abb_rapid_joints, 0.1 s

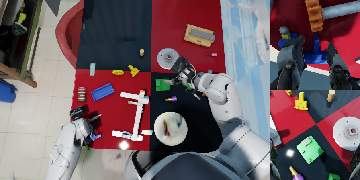R joints -107 -78 124 -134 -51 -28 62, 360 -345 190, 80 21 -56, 25 -97 0, 121. L joints 27 -57 -14 -86 22 33 -76, 408 159 36, 1 0 -100, -30 -96 -1, 33. Camera 253 -33 994, 17 -14 -97, -64 -77 0
T_ROB_R: MoveAbsJ [-107.5,-78.4,124.5,-134.1,-51.0,-27.9,62.0], vmax, fine, tool0;
T_ROB_R: g_MoveTo 120.6;
T_ROB_L: MoveAbsJ [27.3,-57.0,-13.7,-85.9,21.7,32.7,-76.4], vmax, fine, tool0;
T_ROB_L: g_MoveTo 33.0;

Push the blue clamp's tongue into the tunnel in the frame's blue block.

T_ROB_L: MoveAbsJ [26.7,-57.4,-11.4,-84.8,19.6,32.5,-74.1], vmax, fine, tool0;
T_ROB_L: g_MoveTo 31.7;
